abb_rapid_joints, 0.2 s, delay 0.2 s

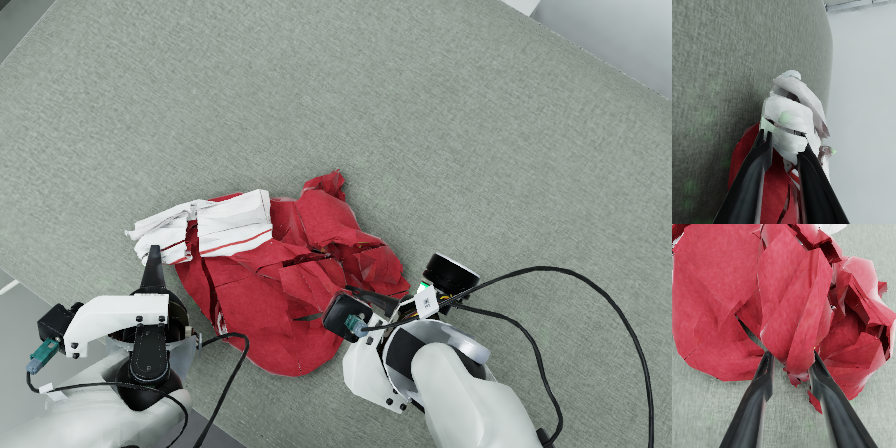R joints -55 -7 78 37 21 27 8, 275 69 60, 15 74 -66, 97 1 23, 19. L joints 7 18 -18 -3 -118 7 -53, 223 251 47, 70 55 -46, 48 11 87, 9. Camera 159 12 812, 22 13 -97, 51 -86 0
T_ROB_R: MoveAbsJ [-54.5,-6.9,78.5,37.0,21.3,26.7,8.3], vmax, fine, tool0;
T_ROB_R: g_MoveTo 19.4;
T_ROB_L: MoveAbsJ [7.5,17.8,-18.4,-3.1,-118.4,6.8,-52.8], vmax, fine, tool0;
T_ROB_L: g_MoveTo 8.9;

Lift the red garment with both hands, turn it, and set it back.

T_ROB_R: MoveAbsJ [-54.5,-6.9,78.5,37.1,21.3,26.8,8.2], vmax, fine, tool0;
T_ROB_R: g_MoveTo 0.0;
T_ROB_L: MoveAbsJ [7.5,17.6,-18.7,-2.9,-118.3,6.8,-52.7], vmax, fine, tool0;
T_ROB_L: g_MoveTo 0.0;
